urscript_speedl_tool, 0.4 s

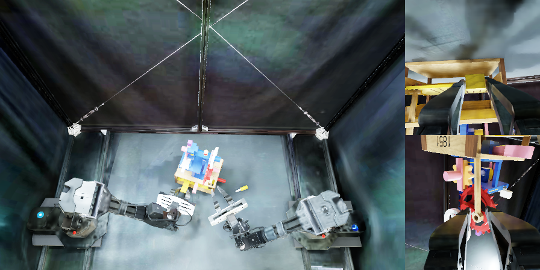R 85 1068 309, -44 14 89, -88 13 -46, 18. L -42 1182 338, 22 71 67, -95 0 31, 24. Camera 1231, 3 89 45, 100 -3 0

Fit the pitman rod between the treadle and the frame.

speedl(in_tool([-0.040, -0.031, -0.169, -0.02, 0.01, 0.01]), a=5) # right
rq_move(110) # right
speedl(in_tool([0.000, 0.000, 0.000, 0.00, 0.00, 0.00]), a=5) # left
rq_move(201) # left
